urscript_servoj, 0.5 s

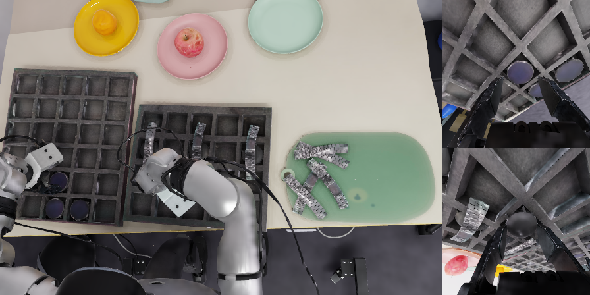R joints -105 -16 91 24 -34 -51 45, 264 55 47, 13 11 -98, -66 76 0, 47. L joints -75 83 -81 24 -24 37 -70, 256 351 54, -1 0 -100, -74 -68 1, 57. Camera 147 -203 867, 22 16 -96, 2 -99 -16
servoj([-1.8287, -0.2805, 1.5855, 0.4166, -0.5869, -0.8883, 0.7893]) # right
rq_move(108) # right
servoj([-1.3124, 1.4446, -1.4051, 0.4166, -0.4149, 0.6542, -1.2133]) # left
rq_move(76) # left

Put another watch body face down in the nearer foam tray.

servoj([-1.8141, -0.2723, 1.5917, 0.4174, -0.6080, -0.8851, 0.7741]) # right
rq_move(61) # right
rq_move(73) # left
